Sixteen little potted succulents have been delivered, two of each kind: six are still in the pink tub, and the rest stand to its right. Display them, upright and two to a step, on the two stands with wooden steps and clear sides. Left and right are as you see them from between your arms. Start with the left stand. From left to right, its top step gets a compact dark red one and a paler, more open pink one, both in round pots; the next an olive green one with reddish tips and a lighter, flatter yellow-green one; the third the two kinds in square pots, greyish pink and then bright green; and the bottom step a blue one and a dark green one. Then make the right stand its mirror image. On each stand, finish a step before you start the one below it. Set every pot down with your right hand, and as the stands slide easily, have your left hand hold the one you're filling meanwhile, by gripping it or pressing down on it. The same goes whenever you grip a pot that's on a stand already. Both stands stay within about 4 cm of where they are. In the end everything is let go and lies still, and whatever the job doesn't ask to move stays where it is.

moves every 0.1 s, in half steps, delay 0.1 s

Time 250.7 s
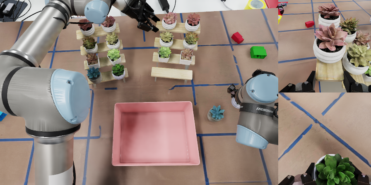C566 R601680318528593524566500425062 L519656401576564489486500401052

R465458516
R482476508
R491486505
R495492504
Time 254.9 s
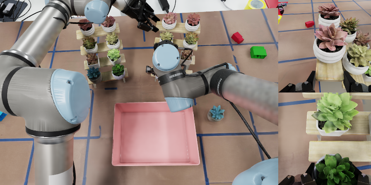C566 R521680352505593536599500487062 L519656401576564489486500401052

R497518541
R499520534
R499522528
R500520519
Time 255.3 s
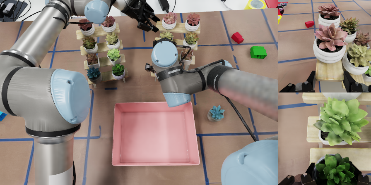C566 R521683357505593536599500487062 L519656401576564489486500401052

R500516513
R501510508502500499515
R500506506502500499515
R502502506502500499515
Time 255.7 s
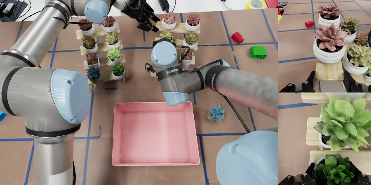C566 R520685358505593536599500487062 L519656401576564489486500401052

R501500504502500499515
R501498504500500500515
hold
hold
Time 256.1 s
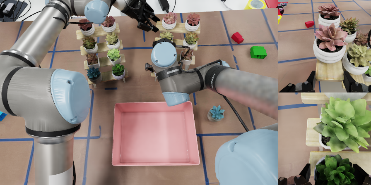C566 R520685359505593537599500487077 L519656401576564489486500401052

hold
hold
hold
hold
hold
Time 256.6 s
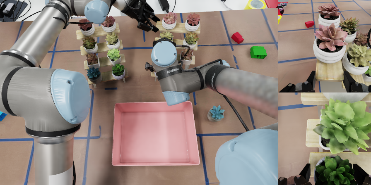C566 R521685359505593537599500487077 L519656401576564489486500401052

R498484480
R494466462
R491442435
R487422414
R486410399502500499507
R485402391502500499507
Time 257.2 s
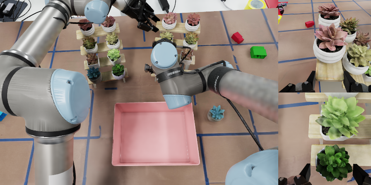C566 R520679353505593536599500487077 L519656401576564489486500401052

R488424413502500499507
R493448439500500500507
R496470463
R498486480
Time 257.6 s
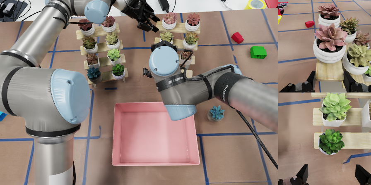C566 R518670342505593537599500487084 L519656401576564489486500401052

R499492490
R500496494
R499498496
hold
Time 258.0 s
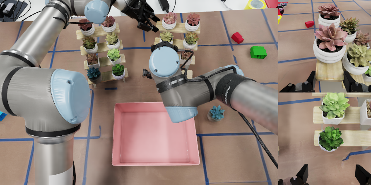C566 R518668341505593537599500487084 L519656401576564489486500401052

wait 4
R522502497500506500500
R577502483500526500500
R653504458498554501500
R728506425498582501500
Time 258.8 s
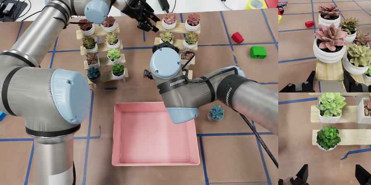C566 R521669340507593536599500483084 L519656401576564489486500401052

R700506430498572501500
R734514398498588501500
R745520369500600500500
R697518387500582500500
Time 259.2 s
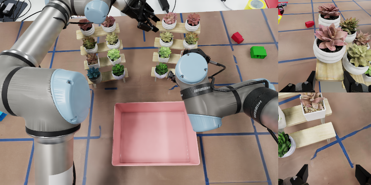C566 R547669331517593532588500453084 L519656401576564489486500401052

R697522368502586499500
R673524367502580499500
R642522382501568497500
R600518413501550497500
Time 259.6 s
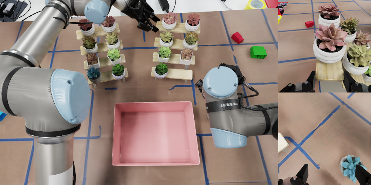C566 R571672316528593524566500425084 L519656401576564489486500401052

R560512445501530497500
R530506469500516500500
R514504485500508500500
R508502493
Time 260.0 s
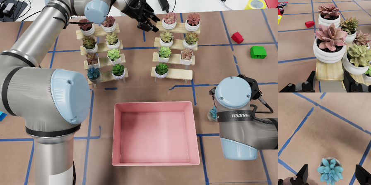C566 R580673308532593520553500415084 L519656401576564489486500401052

R503500497
hold
hold
hold
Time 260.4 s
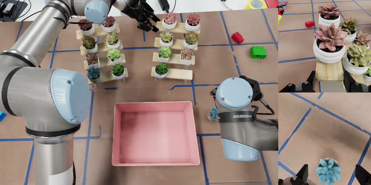C566 R581674307532593519552500414084 L519656401576564489486500401052

hold
R498512501
R494524500
R492534501
R491544499
R489546497
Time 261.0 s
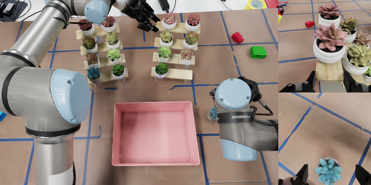C566 R580676307532593519552500414084 L519656401576564489486500401052

R491544497
R493546498
R495546497
R496548499
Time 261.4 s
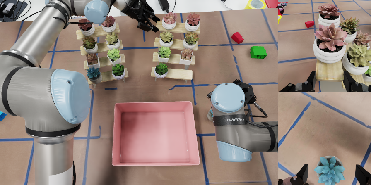C566 R579681307532593519552500414084 L519656401576564489486500401052

R497550499
R498552501
R498552501
R498548501
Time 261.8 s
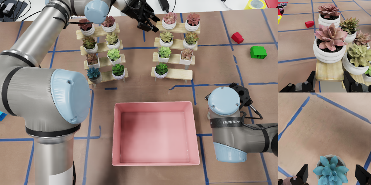C566 R579687307532593519552500414084 L519656401576564489486500401052

R499540498
R499534498
R499524498500500500460
R499516498500500500460
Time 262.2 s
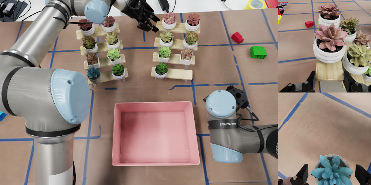C566 R579691307532593519552500414084 L519656401576564489486500401052

R500508500500500500460
R500504500
R500502500500500500460
R498502501500500500460
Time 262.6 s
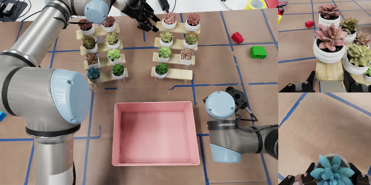C566 R579693307532593519552500414061 L519656401576564489486500401052

R497502499500500500460
R497502499500500500460
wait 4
R499478498
R499452498
R499418498
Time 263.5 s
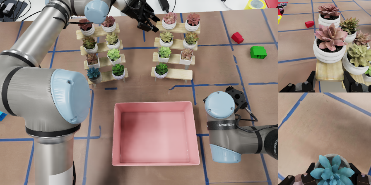C566 R579692307532593519551500414061 L519656401576564489486500401052

R499388503
R499404503
R498430501
R498456501
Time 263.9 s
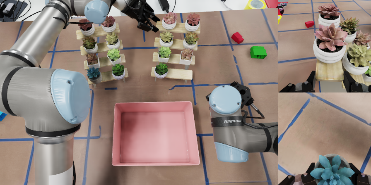C566 R579682307532593519551500414061 L519656401576564489486500401052

R498476501
R499486503
R499492503
R499496503
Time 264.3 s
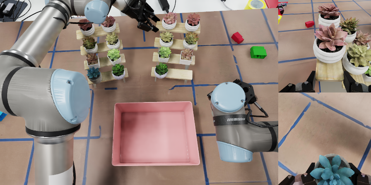C566 R579678306532593519551500414061 L519656401576564489486500401052

hold
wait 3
R496500508500496500490
R484496528498484501490
R466492557497468503490
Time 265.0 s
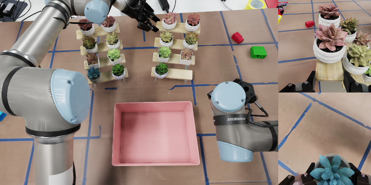C566 R579678307532593520552500415061 L519656401576564489486500401052

R444488592497450503490
R422484622497432503490
R403480646497418503490
R387478661499406503490
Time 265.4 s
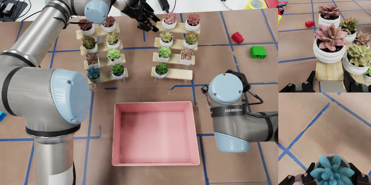C566 R573676317527593524567500425061 L519656401576564489486500401052

R378478666501402502490
R376480661502402499490
R382482646504410499490
R395486623506422498490
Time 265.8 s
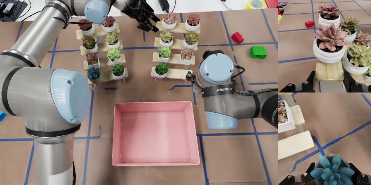C566 R561674334516594531588500452061 L519656401576564489486500401052

R419490592506440498490
R446494560504460499490
R469498533501476497490
R485500518499488498490
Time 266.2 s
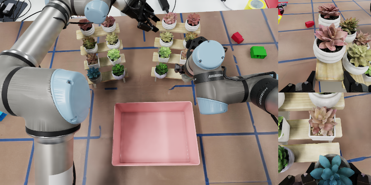C566 R549672348506593537598501483061 L519656401576564489486500401052

R492500509
R497502503
hold
hold
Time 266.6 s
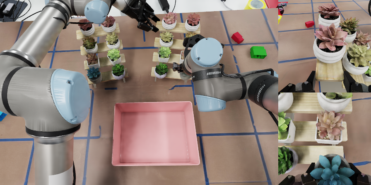C566 R547672350505593537599500486061 L519656401576564489486500401052

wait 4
R502510508
R502520514
R505528522
R505532528
